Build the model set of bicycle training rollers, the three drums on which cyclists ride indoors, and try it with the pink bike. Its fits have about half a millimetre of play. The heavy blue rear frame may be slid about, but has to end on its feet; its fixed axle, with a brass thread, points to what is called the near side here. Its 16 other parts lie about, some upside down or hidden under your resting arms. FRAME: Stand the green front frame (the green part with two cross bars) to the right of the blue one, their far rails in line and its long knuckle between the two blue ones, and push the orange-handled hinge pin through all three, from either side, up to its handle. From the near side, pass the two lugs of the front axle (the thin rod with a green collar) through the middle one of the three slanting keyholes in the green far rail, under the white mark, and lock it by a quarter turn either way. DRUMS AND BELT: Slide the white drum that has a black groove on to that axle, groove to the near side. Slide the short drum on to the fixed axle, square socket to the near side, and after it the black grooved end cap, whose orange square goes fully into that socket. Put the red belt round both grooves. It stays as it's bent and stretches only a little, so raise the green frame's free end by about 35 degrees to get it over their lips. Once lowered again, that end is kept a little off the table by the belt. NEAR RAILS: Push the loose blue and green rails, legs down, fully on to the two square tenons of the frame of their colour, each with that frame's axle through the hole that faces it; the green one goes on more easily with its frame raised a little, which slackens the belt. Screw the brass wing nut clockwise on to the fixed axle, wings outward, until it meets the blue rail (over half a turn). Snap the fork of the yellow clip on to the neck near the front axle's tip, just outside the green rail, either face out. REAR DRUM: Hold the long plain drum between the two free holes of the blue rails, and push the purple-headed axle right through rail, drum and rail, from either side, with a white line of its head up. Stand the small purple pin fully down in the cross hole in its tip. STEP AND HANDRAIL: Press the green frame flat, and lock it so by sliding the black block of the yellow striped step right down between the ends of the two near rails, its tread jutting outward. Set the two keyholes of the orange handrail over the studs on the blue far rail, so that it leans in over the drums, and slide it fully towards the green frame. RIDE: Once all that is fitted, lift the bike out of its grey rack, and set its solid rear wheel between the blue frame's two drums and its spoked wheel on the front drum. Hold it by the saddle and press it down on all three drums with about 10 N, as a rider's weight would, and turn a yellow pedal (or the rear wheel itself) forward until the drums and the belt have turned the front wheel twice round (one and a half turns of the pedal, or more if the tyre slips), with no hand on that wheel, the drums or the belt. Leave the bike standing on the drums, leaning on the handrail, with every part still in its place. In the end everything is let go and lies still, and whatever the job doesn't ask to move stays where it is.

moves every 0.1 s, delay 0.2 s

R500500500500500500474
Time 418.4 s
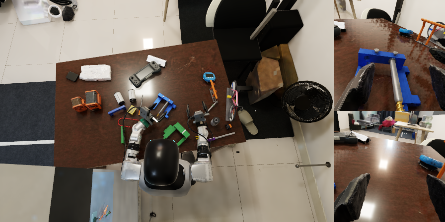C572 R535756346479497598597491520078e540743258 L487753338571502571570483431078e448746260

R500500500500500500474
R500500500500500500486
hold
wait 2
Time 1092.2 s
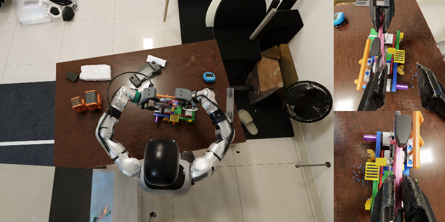C572 R510731336435576508514501599008e557699290 L485718328580558488486500401041e431692290

R500505499
R500505499
R500505499
R500505499
R500504499
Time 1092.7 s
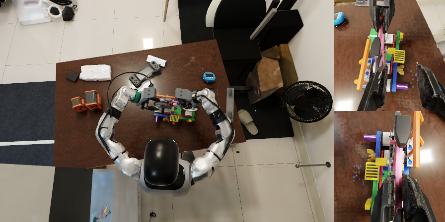C572 R510731336435576508514501599008e557699290 L485718328580558488486500401041e432692291

R500505499
R500505499
R500504499
R500504499
R500505499
R500505499
R500504499
R500505499
R500505499
R500504499
R500504499 L504500506
R500505499 L508500513
R500505499 L509500519
R500504499 L508500521
R500504499 L508500521
R500505499 L507500520
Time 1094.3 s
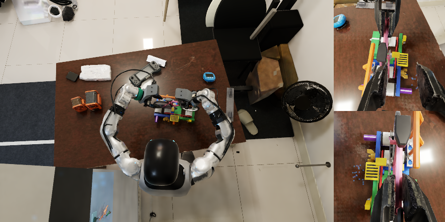C572 R510731336435576508514501599008e557699290 L489718332581558487485499401041e437693294

R500505499 L507503516
R500505499 L506505513502498501500
R500504499 L506507507
R500505499 L505509503
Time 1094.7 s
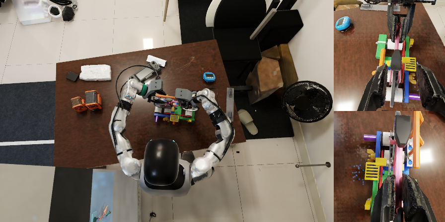C572 R510731336435576508514501599008e557699290 L493719338581557488486500401041e445694298

R500504499 L503507501
R500504499 L504506500
R500504499 L505507499
R500504499 L505507499
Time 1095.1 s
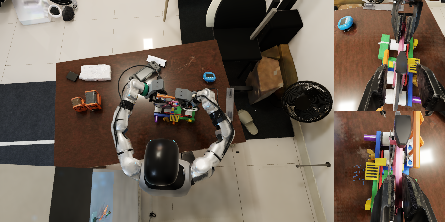C572 R510731336435576508514501599008e557700290 L495721339581558490487500401041e446695299

R500504499 L504507499
R500504499 L504506500
R500504499 L504506499
R500504499 L504506499
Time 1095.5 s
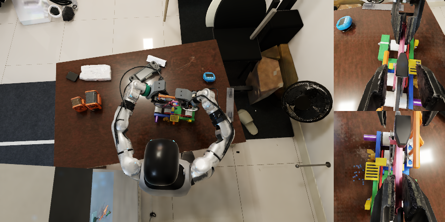C572 R510731336435576508514501599008e557700290 L496723339581558490487500401041e447696299

R500504499 L502504499
R500504499 L501502500
R500503499
R500503499
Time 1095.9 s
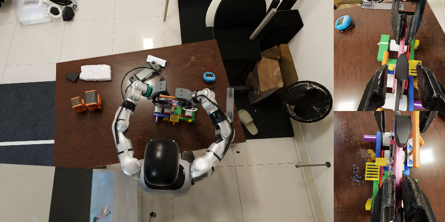C572 R510731336435575508514502599008e557700290 L497724338581558490487500401041e447697299

R499503499
R500503499
R500503499
R499503499
R500503499
R500503499
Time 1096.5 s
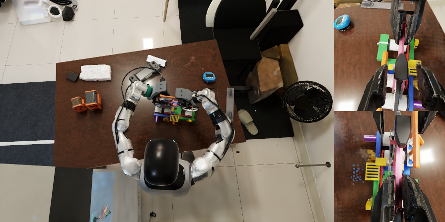C572 R510731336435575508515502599008e557700290 L497725338581558489487500401041e447697299

R499503499
R499503499
R500503499
R499503499
R499503499
R500503499 L500502500500500500460
R499503499 L500503501500500500460
R499503499 L500503501500500499474
R500503499 L500502500499500500483
R499502499 L500502499499500500483
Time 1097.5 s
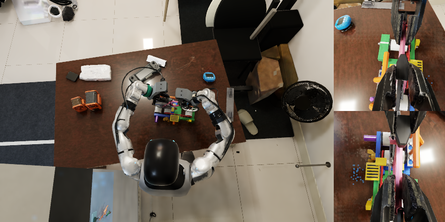C572 R510731336435575508515502599008e557700290 L498725338580559490487501401018e447697299

R499502499 L500503499499500500483
R499502499 L500502499
R499502499 L499502500
R499502499 L499503500
R499502499 L499502500
R499502499 L500502500
R499502499 L500503499
R499502499 L500503500
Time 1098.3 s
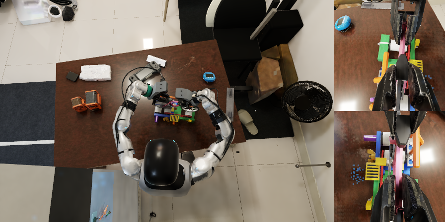C572 R510731336435576508515502599008e557700290 L498725338580558489486501401018e448697299

R499502499 L500502500
R499502499 L499502500
R499502499 L500503499
R499502499 L500502499
R499502499 L499502500
R499502499 L499502500
R500502499500499499525 L499502500
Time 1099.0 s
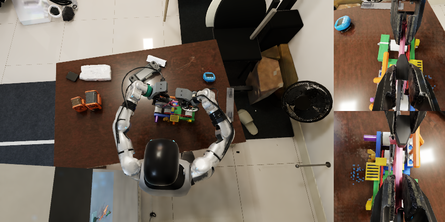C572 R510731336435576508515502599008e557700290 L498725338580558489486502401018e448697299

R499502499500499499525 L499503500
R500501499500499499518 L499502501
L499502501
R502498500 L499502500
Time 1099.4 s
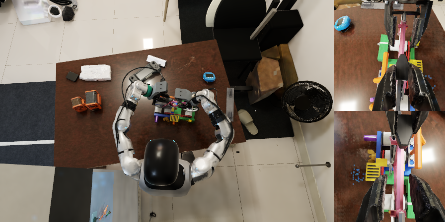C572 R509732335435576507515503599031e557700290 L498725338580558489486502401018e448697299

R502498500 L500502500
R502498500 L500502500
R502498500 L499502500
R501498500 L500502499
R503494500 L500503500
R505489500 L498503501499500501490
R507483499 L498503501
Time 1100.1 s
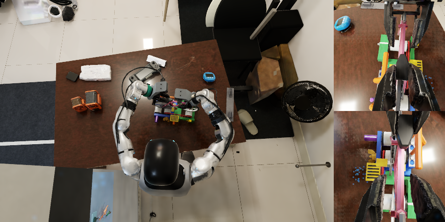C572 R509732335435576507515503599032e557699290 L498725338580558489486502401018e448697299

R508479500 L499503500
R509474498501502502500 L499503500
R510469497501503503500 L499503500
R504472494501508508500 L499503500
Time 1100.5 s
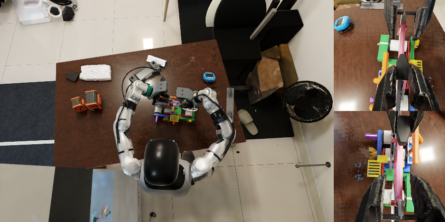C572 R512727335436577508515502599032e559697289 L498725338580558489485501401018e448697299

R497477492502512511500 L499503499
R492481491503515513500 L499503499
R491482490503516513500 L499503499
R490483490504516514500 L499503501
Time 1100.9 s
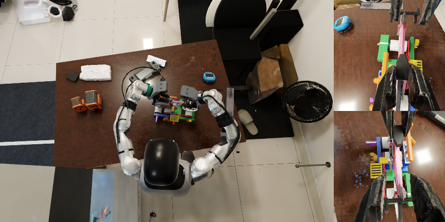C572 R513720333432571517526503596032e562696286 L498725338580558488485501401018e448697299

R492483491504517513500 L499503501
R492485492504517512500e511508486 L499503500
R493488492504517511500e509509487 L499503499
R493494492503518510500 L499503500
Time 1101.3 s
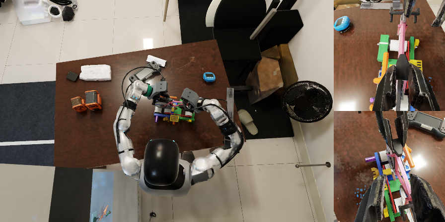C572 R511717331428560534546504589032e567700281 L498725338580558488485501401018e448697299

R492496493504518510500 L499503501
R492499494504518509500 L499503500
R493501495504519508500 L499503500
R493504496504519508500 L499503500
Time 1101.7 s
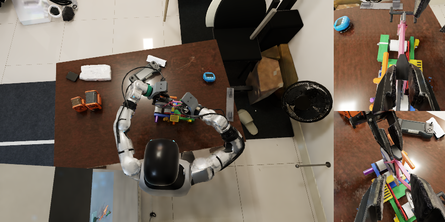C572 R508717329432551552564507576032e568706277 L498725338580558488485501401018e448697299

R493508497503520507500 L499503500
R494512498503520506500 L499503500
R494515497502520505500 L499503500
R496518497502521504500 L499503500
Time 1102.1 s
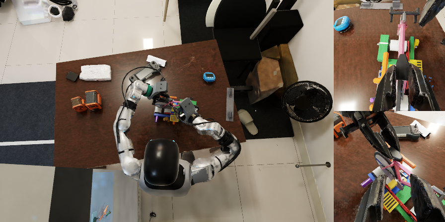C572 R506719328443543570580509560032e567714275 L498725338580558488485501401018e448697299

R497518499502522504500 L499503500
R497519499502522503500 L499503501
R497519498502521503500 L499503501
R497520497503521502500 L499503500e499496499
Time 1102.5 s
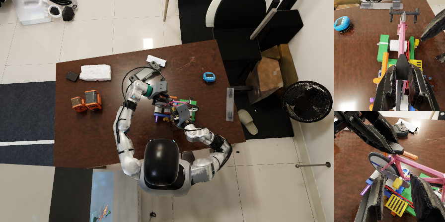C572 R503726327462539584592515535032e559726275 L498725338580558488485501401018e448696299

R498520497503521502500 L499503500e499496499
R498518498503520502500 L499503500
R498516498502517501500 L499503500
R498513498502514501500 L499503500
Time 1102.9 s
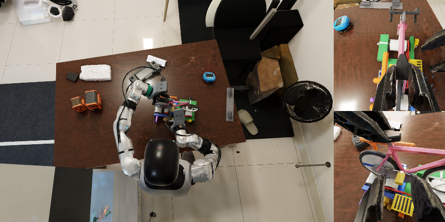C572 R502732326480537591597518514032e549735272 L498725338580559488485501401018e449696299

R498508497502508500500e483511487 L499503500
R498506497501506501500e484510485 L499503500
R498506497501506501500 L499503500
R498506499502507501500 L499503500
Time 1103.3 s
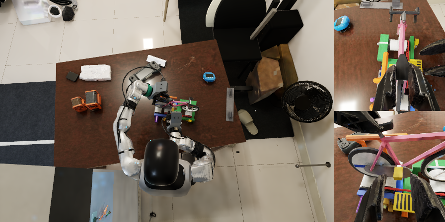C572 R502737326495535593598519498032e542740268 L498725338580559488485501401018e449695299

R496507497502507501500 L499503500
R494508496502507501500e482507485 L499503500
R495505496501504501500e486506487 L499503500
R497502497 L499503500
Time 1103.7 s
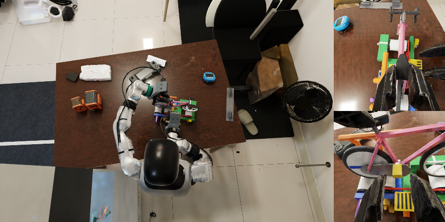C572 R502739326503534594597520490032e538742266 L498725338580559488485501401018e448695299

R498499498 L499503500
R497499497 L499503500
R497500497 L499503500
R497500497 L499503500
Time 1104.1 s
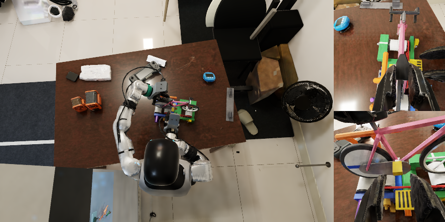C572 R501740326506534594597520486032e535743263 L498725338580559488485501401018e448695299

R497500497 L499503500
R496500497 L499503500
R496500497 L499503500
R496499497 L499503500
R496499497 L499503500
R496499497 L499503500
R496499497 L499503500
R496499497 L499503500
R497499498 L499502500
R498500499 L499502500
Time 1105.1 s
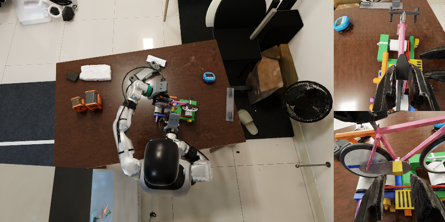C572 R501740326506534594597520487032e535743263 L498725338580559488485501401018e448695299

L499502500
L499502500
R500502504 L500502500
R501503508 L499502500
R502503509 L499502500
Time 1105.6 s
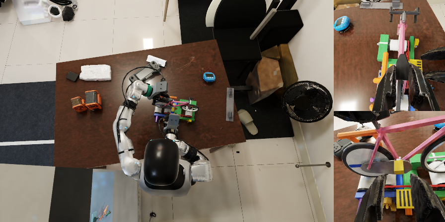C572 R501740326505533594597520488032e535743263 L498725338580559488485501401018e448695299

R503502509501501501500 L500502500
R503503509e497501498 L499502500
R503502509e496501498 L499502500
R504502509 L499502500
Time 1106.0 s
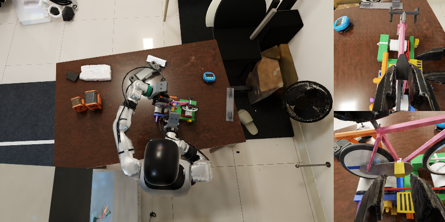C572 R501741328504533594597522488032e535743263 L498725338580559488485501401018e448695299

R502502508 L500502500
R501502507 L499502500
R501500507 L499502500
R501499505 L500502500
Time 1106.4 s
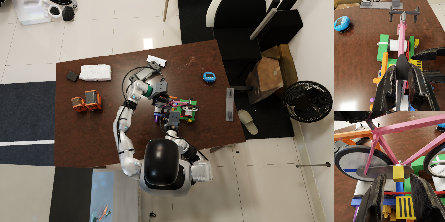C572 R502743331505533594597521487032e534743263 L498725338580559488485501401018e448695299

R501498504 L499502500
R500498502 L499502500
R500498502 L500502500
R500498502 L499502500
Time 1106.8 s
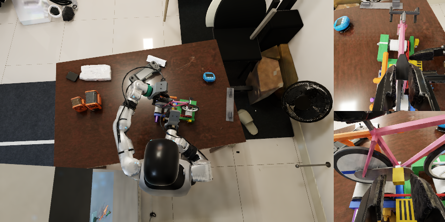C572 R502743332505533594597521487032e534743263 L498725338580559488485501401018e448695299

R500498502 L499502500
R500498502 L499502500
R500498502 L499502500
R500498501 L499502500
L500502500
L500502500
L499502500
L500502500
L500502500
L499502500
R500500500500500500469 L499503500
R500500500500500500469 L499505500499499501490
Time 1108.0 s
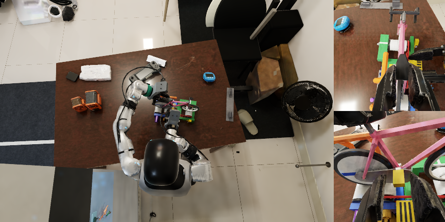C572 R502743332505533594597521487032e534743264 L498725338580559488485501401018e448695299

R500500500500500500483 L498506500
R500500500500500500486 L498508500498499502490
R500500500500500500486 L497508500498500503490
R499500500500500500486 L497509500498500503490
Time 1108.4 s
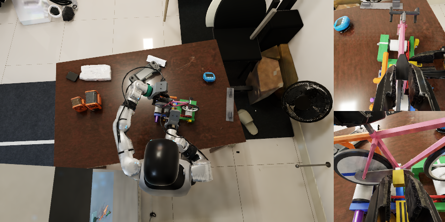C572 R502743332505533594597521487015e534743264 L498725338580558488485501401018e448696299

R499500501 L497510499498500503490
L496511499498500503490
L496511499498500503490
L496511499498499503490
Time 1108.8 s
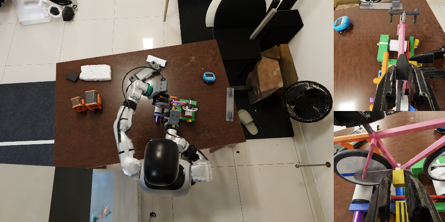C572 R502742332506533594597521487015e534743264 L498725339580558488485501401018e449696299

L496511499498499503490
L497511499498499503490
L496511499498500503490
L496511499498500504490
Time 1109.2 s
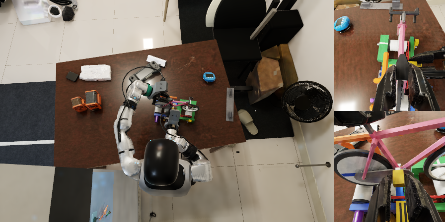C572 R502742332506533594597521487015e534743264 L498725339580558488485501401018e449696299

L496511499498500504490
L496511498498499504490
L496511498498500503490
L497511498498500503490
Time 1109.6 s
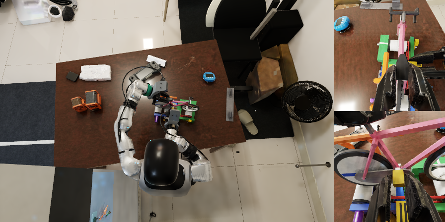C572 R502742332506533594597521487015e534743264 L498725339580558488485501401018e450696299

L496511499498500504490
L496511498498500504490
L496511498498500503490
L496511498498500503490
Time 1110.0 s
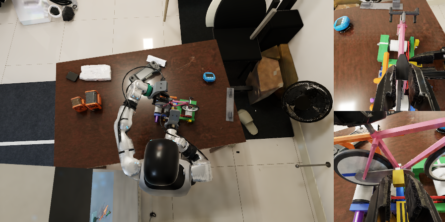C572 R502742332505533594597521487015e534743264 L498725339580558488485500401018e449696299

L496511498499500503490
L496511498498500504490
L497511498498500504490
L496511498498500504490
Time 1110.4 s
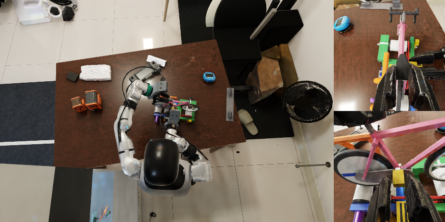C572 R502742332505533594597521487015e534743264 L498725339581558488485501401018e449696299

L496511498498500504490
L496511498498500504490
R505501500 L496511498498499504490
R510501500 L496512498498500504490
R513502499499501499490 L496512498498500504490
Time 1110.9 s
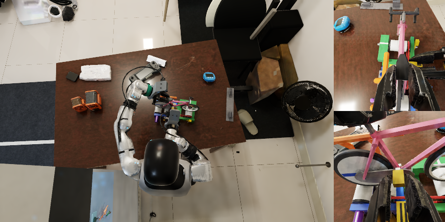C572 R502742332505533594597521487015e534743264 L498725339581558488485501401018e449696299

R515505499 L495512498498500504490
R517507498498503498490 L496512498498500504490
R518510498498503498490 L496513498497500504490
R515512497498503499490 L495513498497500504490
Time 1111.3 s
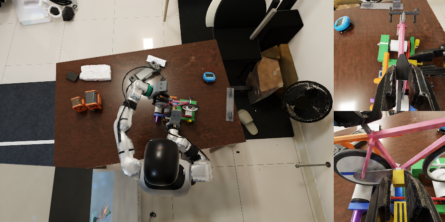C572 R503743332502532595597522490016e536743263 L498725339580558488485501401018e449696299

R513514497498503499490 L495513498497500504490
R511516497497502498490 L496513497498500504490
R509517497497502497490 L496513497498500504490
R507519496497501497490 L496513497498500504490
